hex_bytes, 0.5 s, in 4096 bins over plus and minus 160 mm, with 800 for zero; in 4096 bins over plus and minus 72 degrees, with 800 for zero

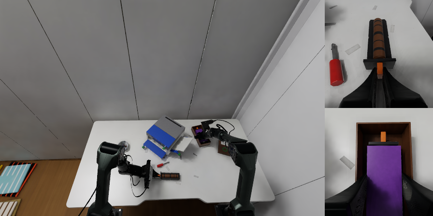R 310 951 586, -13 88 46, 96 0 27, 50. L -10 968 301, 85 53 -2, -2 0 -100, 8. Camera 985, 1 74 67, 100 -2 0

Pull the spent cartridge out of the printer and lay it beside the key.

8D17F464E8047F57FC9997FE8077F97FA7F87FDB7E
